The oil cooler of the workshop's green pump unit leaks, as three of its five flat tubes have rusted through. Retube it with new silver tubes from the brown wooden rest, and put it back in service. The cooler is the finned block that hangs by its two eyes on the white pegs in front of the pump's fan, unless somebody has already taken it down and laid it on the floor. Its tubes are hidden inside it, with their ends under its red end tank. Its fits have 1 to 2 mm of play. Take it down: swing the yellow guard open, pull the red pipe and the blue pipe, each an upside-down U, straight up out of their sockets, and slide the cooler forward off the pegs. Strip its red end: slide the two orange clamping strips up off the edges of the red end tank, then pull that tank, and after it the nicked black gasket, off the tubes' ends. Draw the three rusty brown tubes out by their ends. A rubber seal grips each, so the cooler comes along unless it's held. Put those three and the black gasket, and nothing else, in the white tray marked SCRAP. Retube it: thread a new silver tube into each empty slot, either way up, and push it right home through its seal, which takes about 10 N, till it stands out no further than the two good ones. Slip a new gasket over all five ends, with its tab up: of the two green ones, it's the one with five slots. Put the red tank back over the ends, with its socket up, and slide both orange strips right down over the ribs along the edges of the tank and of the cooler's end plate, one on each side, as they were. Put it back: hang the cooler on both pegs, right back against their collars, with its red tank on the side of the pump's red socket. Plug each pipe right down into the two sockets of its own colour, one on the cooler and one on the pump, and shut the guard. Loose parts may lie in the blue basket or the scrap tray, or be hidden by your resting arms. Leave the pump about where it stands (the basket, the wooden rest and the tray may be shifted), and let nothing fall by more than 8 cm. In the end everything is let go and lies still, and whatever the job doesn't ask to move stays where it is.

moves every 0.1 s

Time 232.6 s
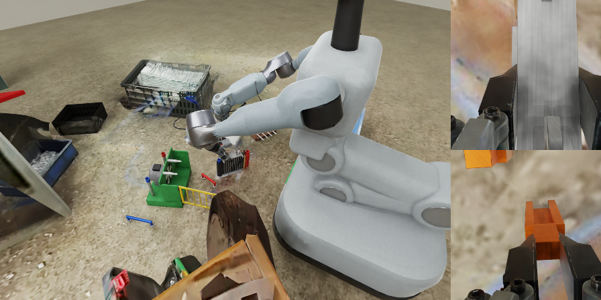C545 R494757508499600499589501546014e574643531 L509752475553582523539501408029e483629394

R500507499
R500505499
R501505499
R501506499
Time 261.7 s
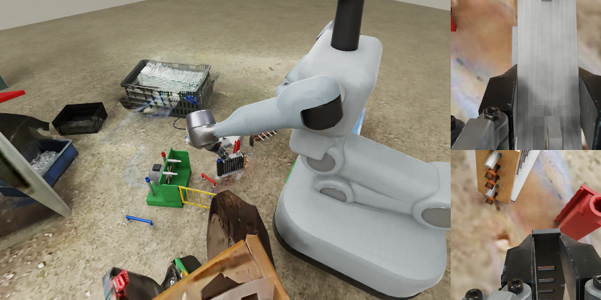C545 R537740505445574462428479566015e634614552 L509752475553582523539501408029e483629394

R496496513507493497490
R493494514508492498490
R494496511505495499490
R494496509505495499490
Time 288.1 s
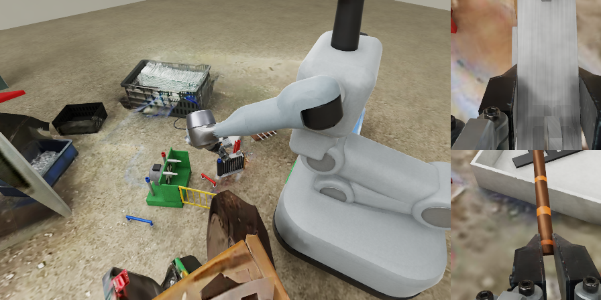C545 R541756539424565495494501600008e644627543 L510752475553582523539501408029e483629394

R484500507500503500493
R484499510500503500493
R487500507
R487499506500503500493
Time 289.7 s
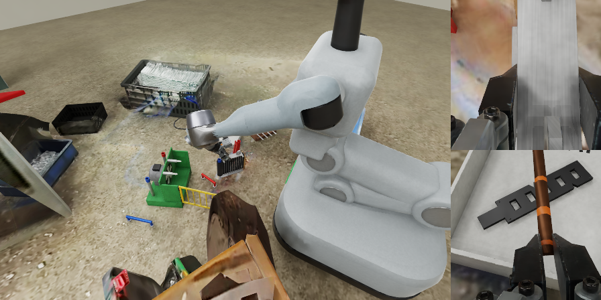C545 R520758545427568506509500600008e635637541 L510752475553582523539501408029e483629394

R484502503500503500493
R489501504
R493504503
R496508503
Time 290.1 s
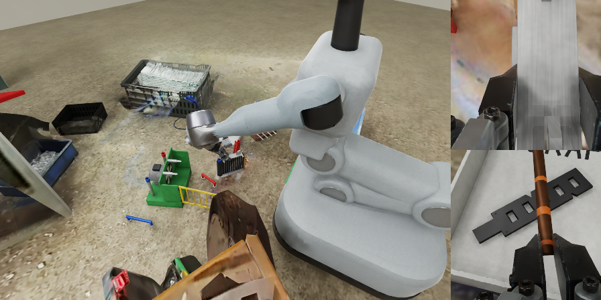C545 R517759546427568508511500599008e633640540 L510752475553582523539501408029e483629394

R496509501
R496508501
R496508501
R496507501500501500493
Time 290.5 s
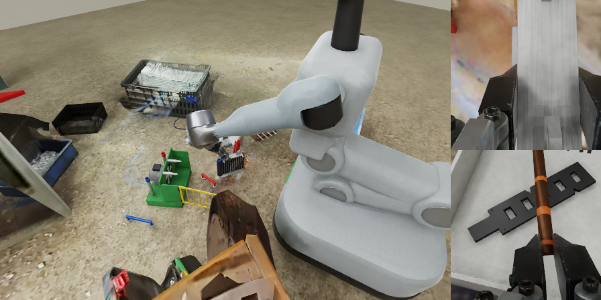C545 R516762546428568508511500599008e631642539 L510752475553582523539501408029e483629394

R497505501
R498505501
R498505501
R498505500
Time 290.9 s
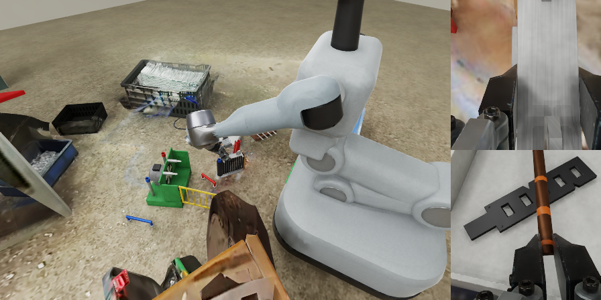C545 R515765546428569508512500599008e630644538 L510752475553582523539501408029e483629394

R498504500
R499505500
R498505500
R498505500
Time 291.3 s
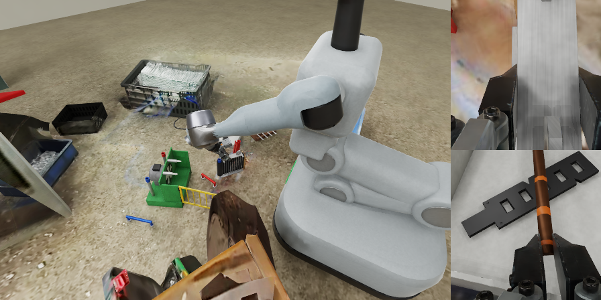C545 R515766546428569508512500599008e629645537 L510752475553582523539501408029e483629394

R498505500
R498505500
R499505500
R499505500
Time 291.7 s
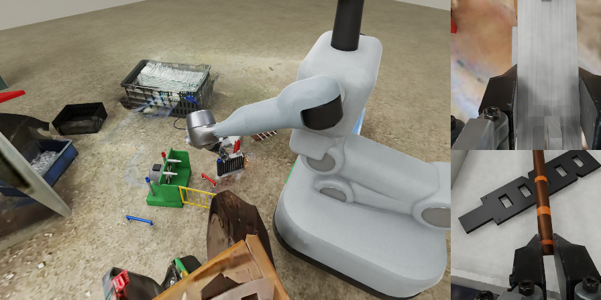C545 R515768546428569508512500599008e628646537 L510752475553582523539501408029e483629394

R498503500
R498501500500500500514
R498500500500500500513
R499500500500500500511
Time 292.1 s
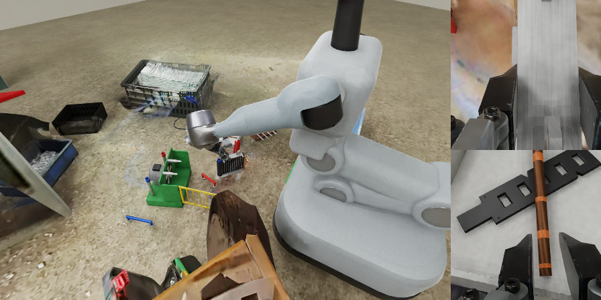C545 R515769546428569508512500599019e628646536 L510752475553582523539501408029e483629394

hold
hold
hold
hold
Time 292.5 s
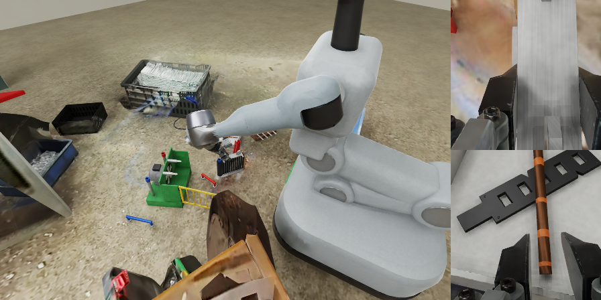C545 R515769546428569508512500599020e628646537 L510752475553582523539501408029e483629394

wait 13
R500494500
R500488500
R500484501
R499483500
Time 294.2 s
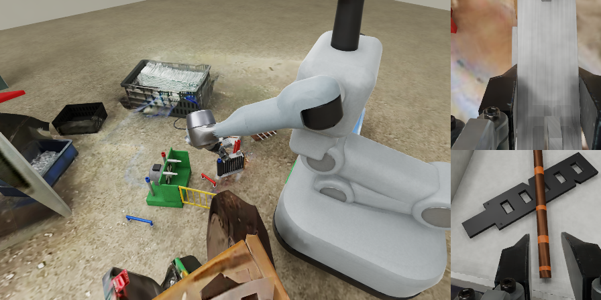C545 R515766546428569508512500599020e629644538 L510752475553582523539501408029e483629394

R499483500
R499484500
R505488500501503501500
R510490499501505501500
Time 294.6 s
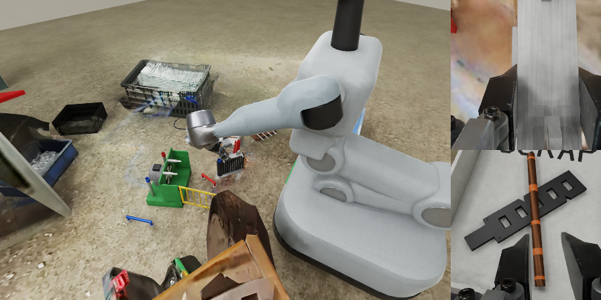C545 R516760547428568511515499599020e632641540 L510752475553582523539501408029e483629394

R515494496500505501500
R514493498500505501500
R514493498500506501500
R509495498500504501500
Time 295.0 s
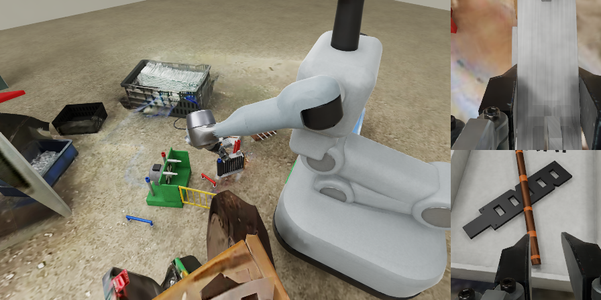C545 R521757546428567517522499597020e637639540 L510752475553582523539501408029e483629394

R510498497500503501500
R513499500500505501500
R516501499500506500500
R516500498501506500500
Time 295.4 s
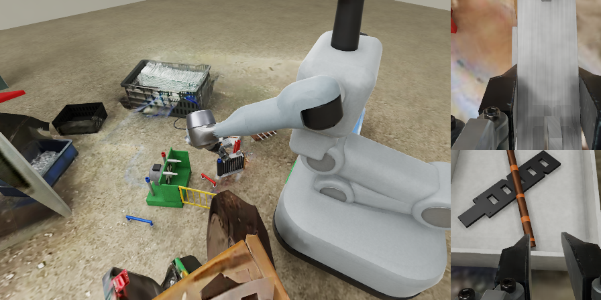C545 R526757546429566523530499596020e639638539 L510752475553582523539501408029e483629394

R515499499501506501500
R513500499500505501500
R513500499500505501500
R514500500500506501500
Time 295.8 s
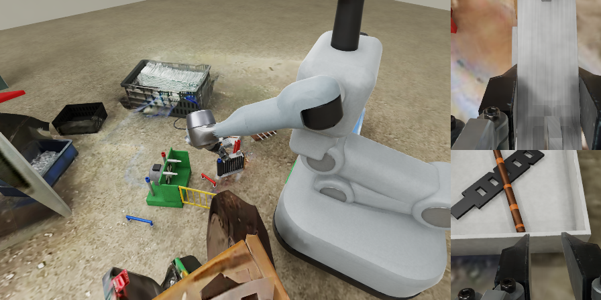C545 R532757546430565529537499593020e642638538 L510752475553582523539501408029e483629394

R516501499500506501500
R516500499501506501500
R515500498501506500500
R511500497500505500500
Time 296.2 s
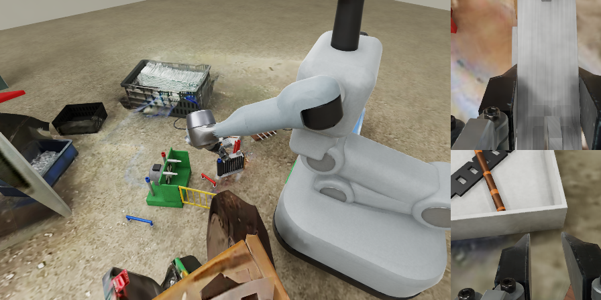C545 R537758547432564535545498589020e644639537 L510752475553582523539501408029e483629394

R510500497500505501500
R513500498500506501500
R516501497500506501500
R515500497500506501500
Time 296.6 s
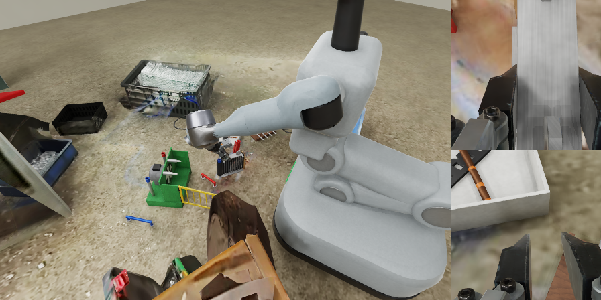C545 R543758546435563542553498585020e646639535 L510752475553582523539501408029e483629394

R515501497500506501500
R511500497500505501500
R511501497500505501500
R512500498500506501500
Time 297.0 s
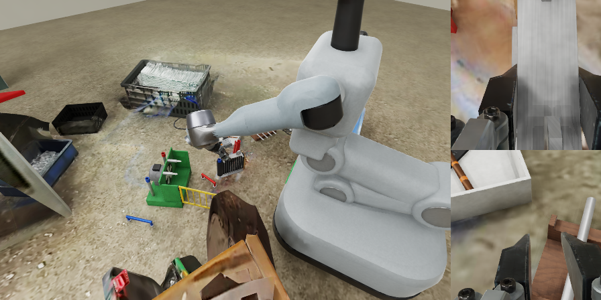C545 R548758546438562547560498580020e647640533 L510752475553582523539501408029e483629394

R515501497500506501500
R515500497500506501500
R515500497501506501500
R511500498501504501500
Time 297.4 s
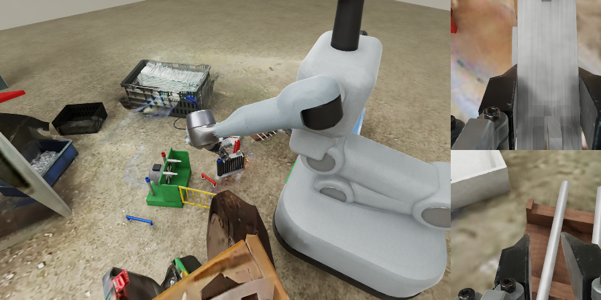C545 R554758546441561553566498575020e649641532 L510752475553582523539501408029e483629394

R511501498500504501500
R514500500500506501500
R515501498500506501500
R513500497500505501500e510505488
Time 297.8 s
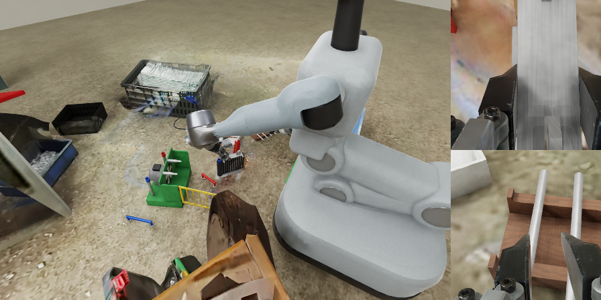C545 R559759546445560558572499570020e650643529 L510752475553582523539501408029e483629394

R511500498501505501500e511505487
R512500499500505500500
R509500499500504500500
R508499501500504501500
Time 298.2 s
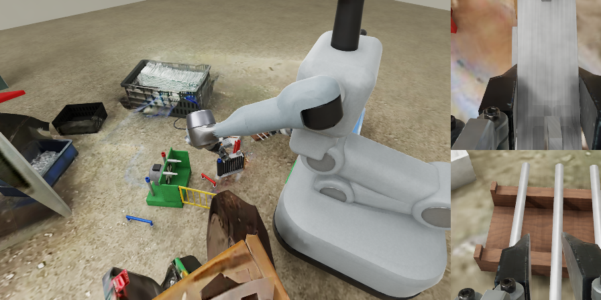C545 R563759545448560561576499565020e653644526 L510752475553582523539501408029e483629394

R507500499500503501500e510504488
R508500499501503500500e511504486
R509501499500503500500
R507501501500503500500
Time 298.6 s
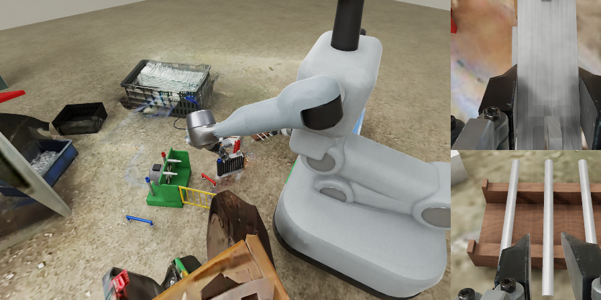C545 R566759545450559564579500562020e656646522 L510752475553582523539501408029e483629394

R506500501
R506500500501502500500e509503488
R506500500501502500500e511504486
R508501500500503500500
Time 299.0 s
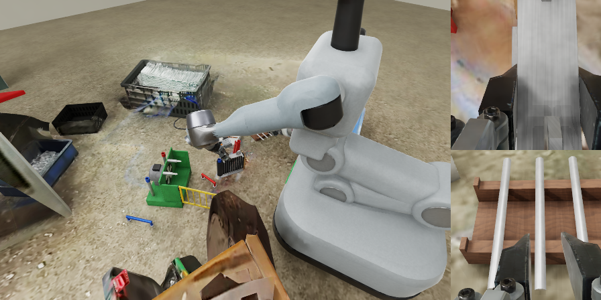C545 R568759545452558565580500559020e658647519 L510752475553582523539501408029e483629394

R507500501
R506500501500502501500
R506500500500502501500e508503488
R506500500500503500500e510504485
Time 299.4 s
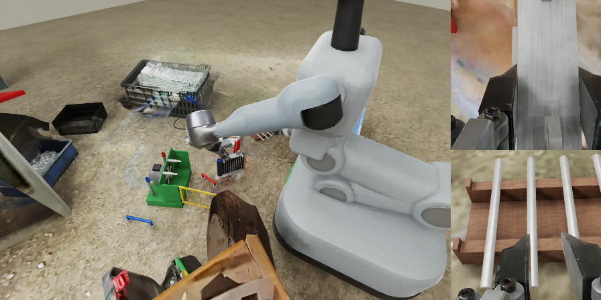C545 R570759545453558567582500557020e660647517 L510752475553582523539501408029e483629394

R507501500
R505499501501502500500
R503499500
R502500500e504501494
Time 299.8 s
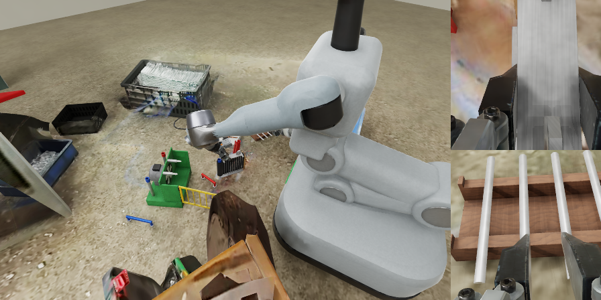C545 R571759545455558568583500555020e662648514 L510752475553582523539501408029e483629394

R502500501e504500495
hold
hold
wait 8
R496503503
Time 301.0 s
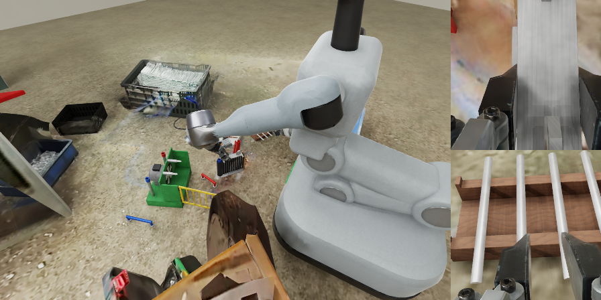C545 R572760545455558568583500555020e662648513 L510752475553582523539501408029e483629394

R492507506
R489508509
R490508510
R490508510e497509491
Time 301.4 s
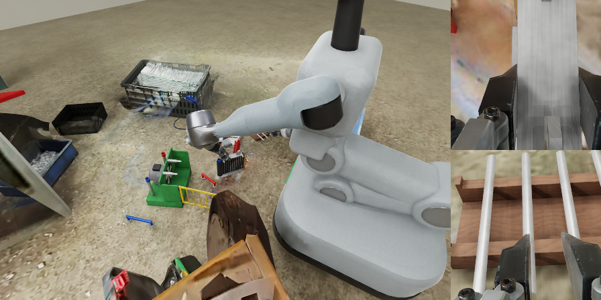C545 R568763547455558568583500555020e660651512 L510752475553582523539501408029e483629394

R490508509e497509489
R494506507
R494506508
R492505508
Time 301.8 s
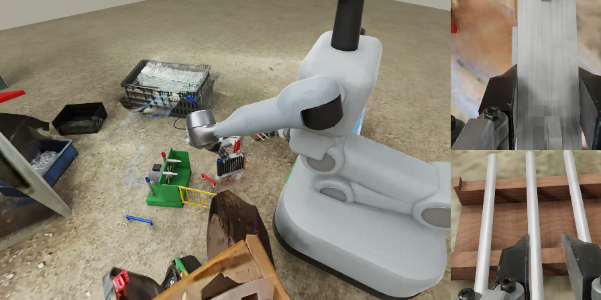C545 R566766550455558568583500555020e658654509 L510752475553582523539501408029e483629394

R492505508
R493506507
R493505506e497506494
R494504506e498505493
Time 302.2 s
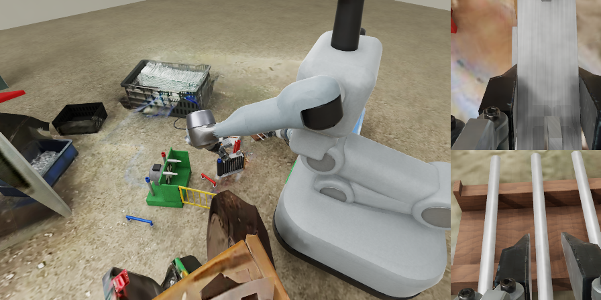C545 R562768552455558568583500555020e656657508 L510752475553582523539501408029e483629394

R496504505
R497504505
R495503505
R496501504
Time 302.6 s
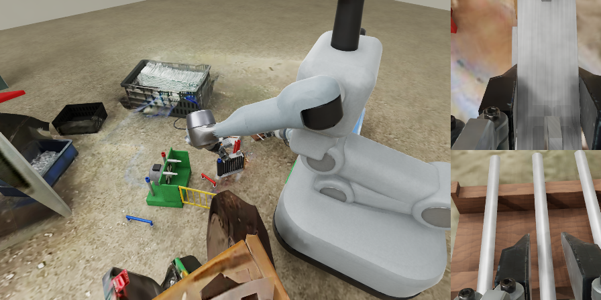C545 R561770553455558568583500555020e655658507 L510752475553582523539501408029e483629394

R497501503
R497502504
R496502504
R497502505
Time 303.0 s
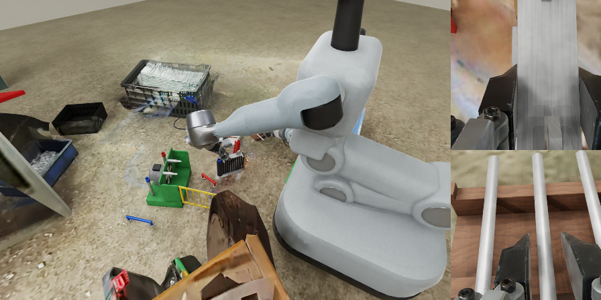C545 R560771555455558568583500555020e654659507 L510752475553582523539501408029e483629394

R496502504
R497502505e499503495
R496502505e499503495
R498503505
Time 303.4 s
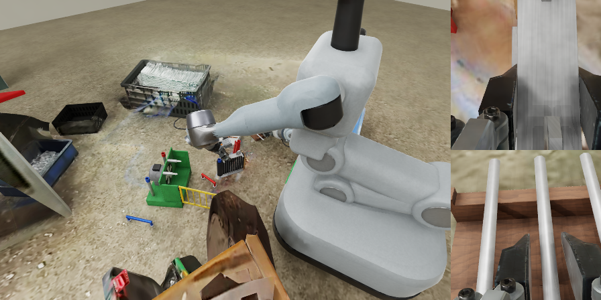C545 R559771556455558568583500555020e653660506 L510752475553582523539501408029e483629394

R498503504
R497502504
R497501503499500501495
R498500502499500500495
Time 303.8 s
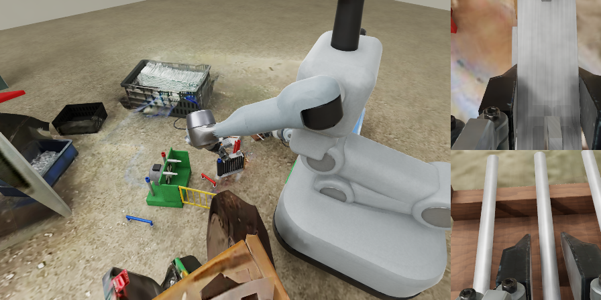C545 R559773557455558568583500556018e652660505 L510752475553582523539501408029e483629394

R499499502500500500491
R499498502500501500492
R498497502500501501493
R498498502500500501495
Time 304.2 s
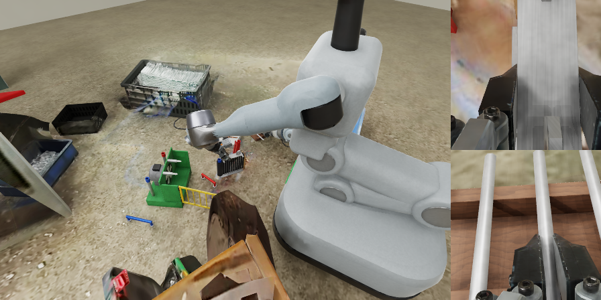C545 R559773557455559568583500555008e652660505 L510752475553582523539501408029e483629394

R498498502501500501495
R499498502501500500495
R499499501500500500495
R498499500500500500505
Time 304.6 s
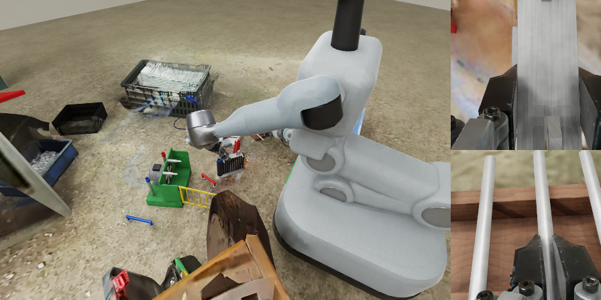C545 R559773557455558568583500555008e652660505 L510752475553582523539501408029e483629394

R498499501
R498498501
R498498500
R498499500
hold
hold
hold
R499499501
R499499501
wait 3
R499494498500499500500
